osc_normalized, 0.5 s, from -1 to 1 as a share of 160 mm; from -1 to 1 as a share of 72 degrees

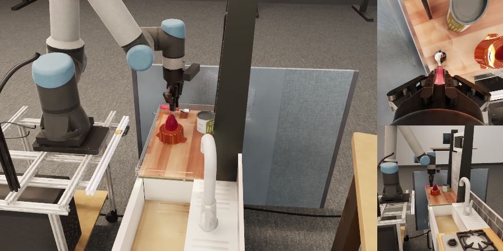R 322 200 38, -2 3 -100, -28 -96 -2, 18. Camera 490 -933 668, -9 84 -53, 99 10 0

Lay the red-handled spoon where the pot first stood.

[0.033, -0.046, 0.230, 0.000, 0.000, 0.000, 1.00]
